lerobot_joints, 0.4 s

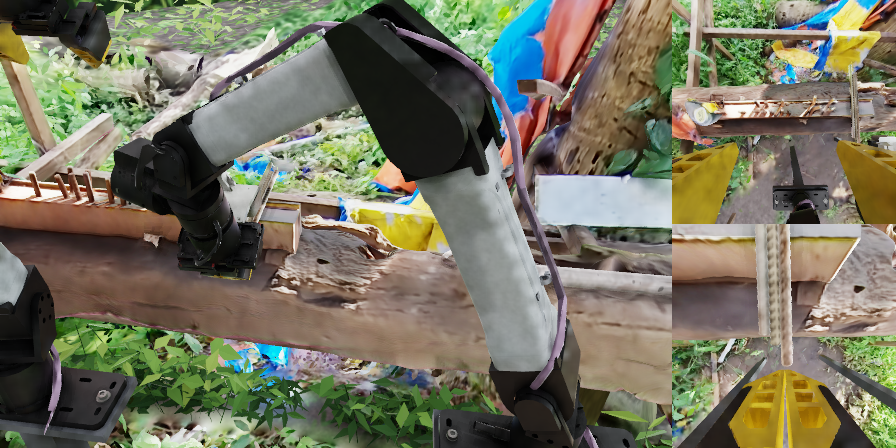R joints 72 118 87 -52 24 70, 190 93 56, 41 -2 -91, 0 -100 2, 0. L joints 12 78 98 -83 6 11, 279 322 310, 47 0 -89, -1 -100 -1, 94. Camera -340 -114 516, 82 11 -57, 13 -99 0
{"right_j1.pos": 72.1, "right_j2.pos": 118.2, "right_j3.pos": 86.9, "right_j4.pos": -51.5, "right_j5.pos": 23.6, "right_j6.pos": 70.4, "right_grip.pos": 0, "left_j1.pos": 12.0, "left_j2.pos": 77.7, "left_j3.pos": 98.1, "left_j4.pos": -83.1, "left_j5.pos": 5.6, "left_j6.pos": 11.2, "left_grip.pos": 100}

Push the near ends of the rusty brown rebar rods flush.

{"right_j1.pos": 69.9, "right_j2.pos": 119.2, "right_j3.pos": 89.2, "right_j4.pos": -51.0, "right_j5.pos": 22.9, "right_j6.pos": 67.0, "right_grip.pos": 0, "left_j1.pos": 12.0, "left_j2.pos": 77.7, "left_j3.pos": 98.1, "left_j4.pos": -83.1, "left_j5.pos": 5.6, "left_j6.pos": 11.2, "left_grip.pos": 100}
